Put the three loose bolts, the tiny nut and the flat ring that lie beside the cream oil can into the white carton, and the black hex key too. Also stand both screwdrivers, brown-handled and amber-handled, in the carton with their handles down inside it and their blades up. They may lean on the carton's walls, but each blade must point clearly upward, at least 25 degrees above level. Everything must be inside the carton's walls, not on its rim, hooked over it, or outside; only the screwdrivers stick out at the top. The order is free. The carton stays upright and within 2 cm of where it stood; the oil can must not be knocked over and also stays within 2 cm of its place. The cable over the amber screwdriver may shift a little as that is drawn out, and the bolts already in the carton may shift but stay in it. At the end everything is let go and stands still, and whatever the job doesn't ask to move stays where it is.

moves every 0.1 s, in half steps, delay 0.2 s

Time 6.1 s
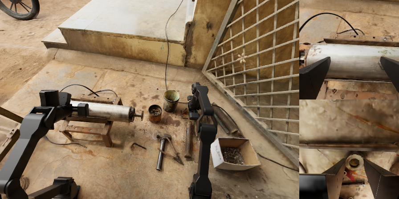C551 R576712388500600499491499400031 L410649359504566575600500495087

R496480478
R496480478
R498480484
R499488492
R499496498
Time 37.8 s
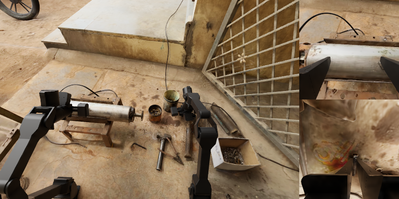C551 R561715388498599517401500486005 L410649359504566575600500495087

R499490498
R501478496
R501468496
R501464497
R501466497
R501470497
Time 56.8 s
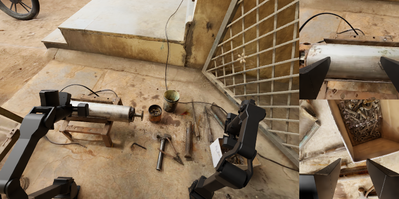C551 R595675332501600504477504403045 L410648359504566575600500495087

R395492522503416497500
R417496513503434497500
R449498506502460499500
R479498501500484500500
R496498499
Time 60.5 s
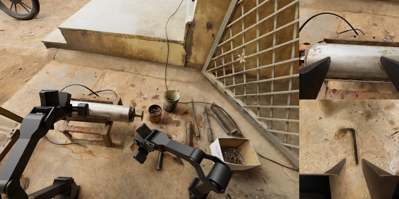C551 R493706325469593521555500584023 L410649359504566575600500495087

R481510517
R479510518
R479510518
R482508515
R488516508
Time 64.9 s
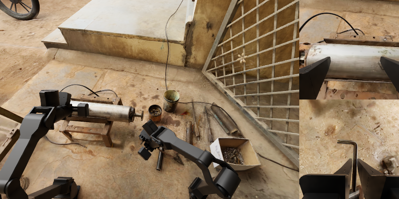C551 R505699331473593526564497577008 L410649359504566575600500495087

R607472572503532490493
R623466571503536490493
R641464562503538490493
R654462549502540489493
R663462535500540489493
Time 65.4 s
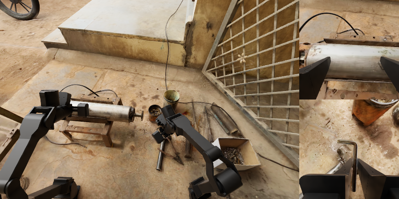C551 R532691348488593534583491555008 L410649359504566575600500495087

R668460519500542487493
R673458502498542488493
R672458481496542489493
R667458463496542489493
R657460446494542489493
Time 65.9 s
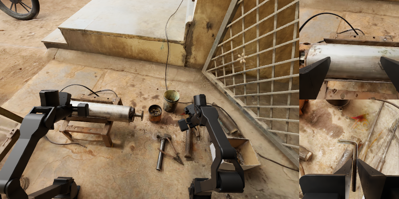C551 R574681352510594533596482522008 L410649359504566575600500495087

R647458435495542491493
R634460422493538492493
R618464415492536494493
R601468413494534494493
R584472415494530496493
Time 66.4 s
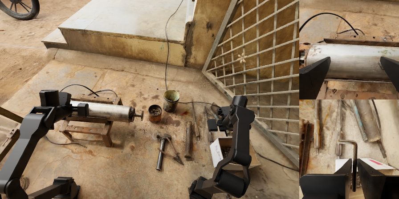C551 R610672336526594521596475490008 L410649359504566575600500495087

R569474420492526496493
R554476430493522498493
R540482441495518498493
R529488456497514497493
R517492475497508499493
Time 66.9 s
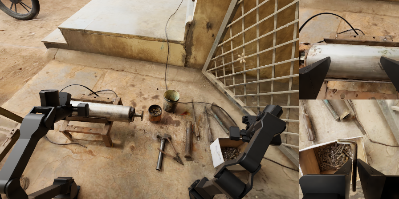C551 R626666317532594510591472470008 L410649359504566575600500495087

R506496492
hold
hold
hold
hold
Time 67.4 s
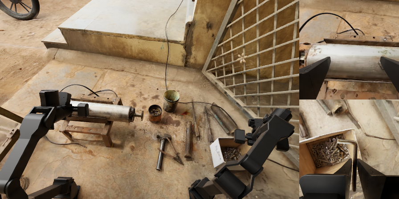C551 R628665314533594507590471468008 L410648359504566575600500495087

R503508503
R509534507
R512570510
R514598510
R508614506
R499616498
R491608493
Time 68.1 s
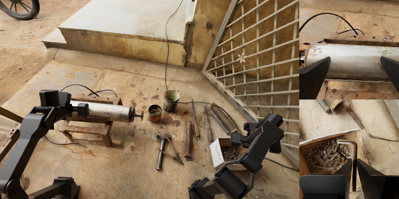C551 R630683316533594507590471468008 L410648359504566575600500495087

R490586491
R491554493
R496522495
R499504498
hold
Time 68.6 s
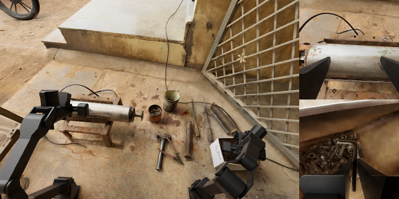C551 R628701314533594507590471468008 L410648359504566575600500495087

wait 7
R501500502502500499519
R498500501500500500519
R500500500500500500517
hold
hold
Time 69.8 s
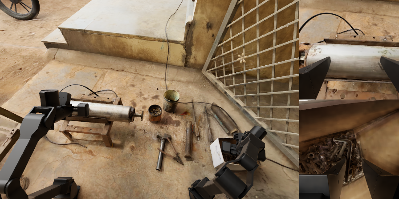C551 R628701314533594507590471467027 L410648359504566575600500495087

hold
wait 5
R503488501
R506458504
R506420506
R503394503
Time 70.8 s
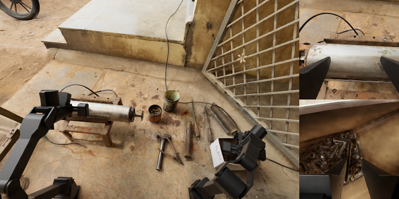C551 R628698314533594507590471468026 L410648359504566575600500495087

R497388497
R491402493
R491436493
R496474495
R499494498
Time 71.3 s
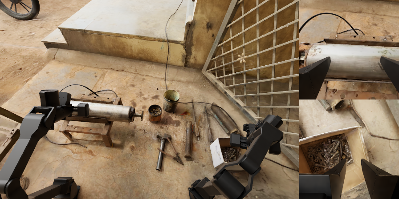C551 R628674314533594508590471468026 L410648359504566575600500495087

hold
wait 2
R499500509
R497502529499498504500
R492508560500494511500
R483514589499492515500
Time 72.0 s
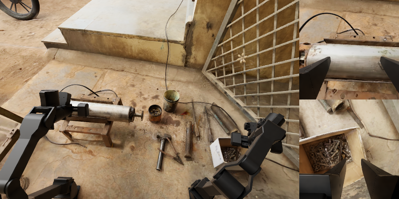C551 R628673316532594508591472469026 L410648359504566575600500495087

R470524613498488518500
R455532629497488520500
R437542637493488522500
R420552639489488523500
R405560632488488521500
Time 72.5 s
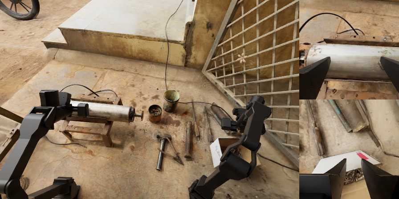C551 R619680344517598506596485478026 L410648359504566575600500495087

R392566619485490518500
R385568601485490516500
R390566578486492514500
R402558558488492508500
R423546540489496506500
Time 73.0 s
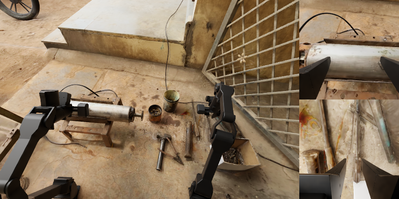C551 R592697371502600495599497488026 L410648359504566575600500495087

R452528521493498505500
R484512508
R497502503
hold
hold
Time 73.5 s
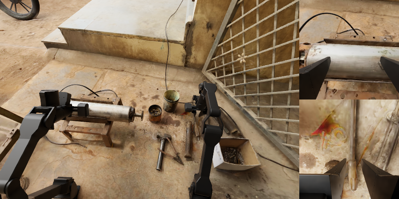C551 R582703377499599490599500490026 L410648359504566575600500495087

hold
R500512500
R499526498500498500500
R498532501
R498522501
R498520501
R499526498
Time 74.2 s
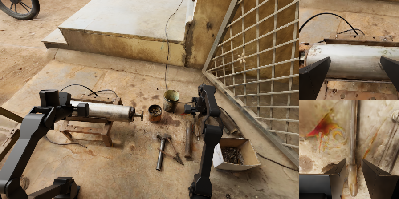C551 R582708376500599490600500491026 L410648359504566575600500495087

R498530501
R499520498
R499514498
R500514500
R500510500498498501474
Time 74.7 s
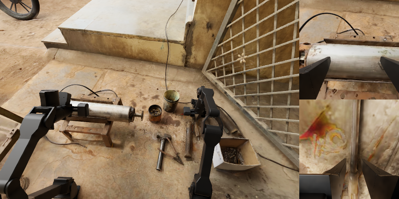C551 R581713376499599490600500491026 L410648359504566575600500495087

R500502500498500501474
R497500499500500500488
R497500499500500500490
R500502500500500500490
R500500500500500500490
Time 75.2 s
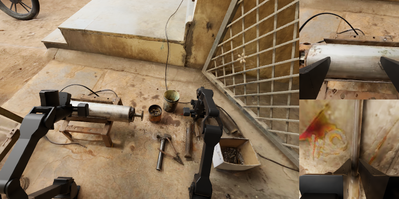C551 R581714376499599490600500491010 L410649359504566575600500495087

R500490494496500499490
R498482484492500501490
R498484488
R500492483
R498496477498500501490
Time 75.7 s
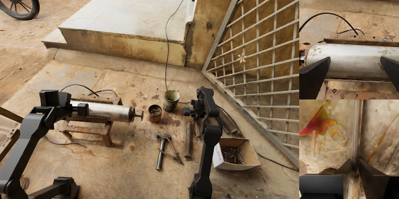C551 R581712374499599486600500491010 L410649359504566575600500495087

R497498473
R498498477
R497498480
R500498481
R499498485
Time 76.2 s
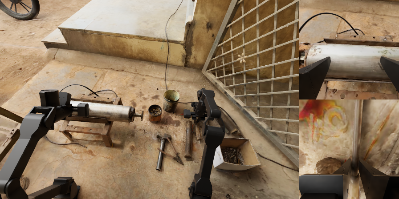C551 R581711368498599485600500491010 L410649359504566575600500495087

R498498488497500499490
R497498486
R499498485
R498498488
R500498489
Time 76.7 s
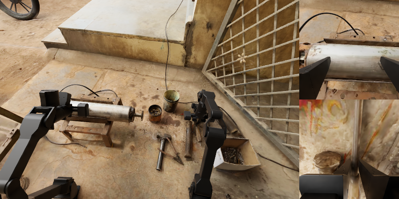C551 R580711364499599484600500491010 L410649359504566575600500495087

R501496491498500501490
R499498490
R500496494
R500498489
R499498490
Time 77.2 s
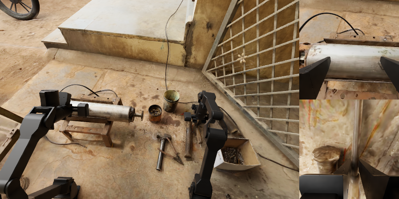C551 R580710362499599483600500491010 L410649359504566575600500495087

R499498490
R499496492
R499496492
R499498492498500501490
R499498492
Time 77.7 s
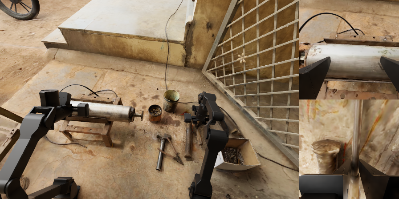C551 R580710360498598483600500491010 L410649359504566575600500495087

R500498494
hold
hold
hold
hold
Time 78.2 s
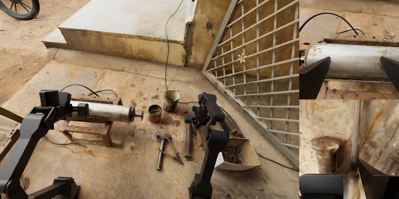C551 R580710359498598482600500491010 L410649359504566575600500495087

R506484494501504497490
R525444474506518492490
R544398446510532486490
R552374420513544483490
R547376405512548481490
R535398409511542483490
R520436438509528488490
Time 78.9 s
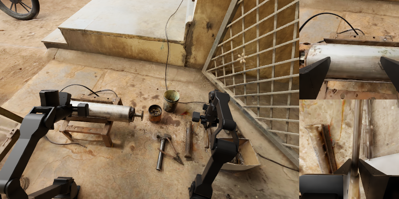C551 R590686345506599490593490464010 L410649359504566575600500495087

R506474470502512495490
R502496493
hold
hold
hold
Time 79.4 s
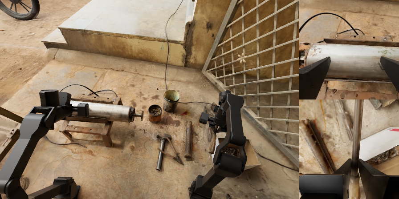C551 R592678337511599492587487453010 L410649359504566575600500495087

hold
R520490495505512496490
R571466473519544483490
R628436437537582466490
R659412399546608452490
R646404369549614448490
R612412369543600453490
R564440407529566468490
